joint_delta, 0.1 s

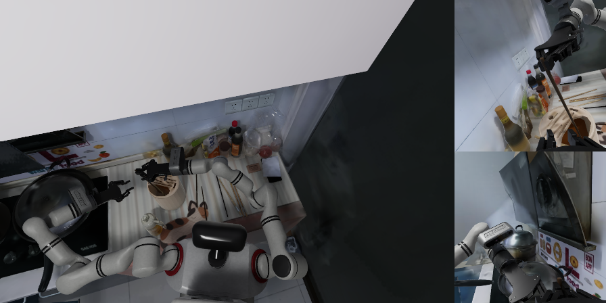R joints 97 110 -96 -55 -77 -47 140, 291 341 399, -10 98 -16, 99 10 -1, 6. L joints 19 -63 40 68 48 104 -90, 263 405 305, 67 -64 -37, -74 -57 -35, 25. Camera -86 -19 1251, 51 2 -86, 8 -100 2

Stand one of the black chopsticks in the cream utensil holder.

R395549469446482517449494 L500500500500500500500501
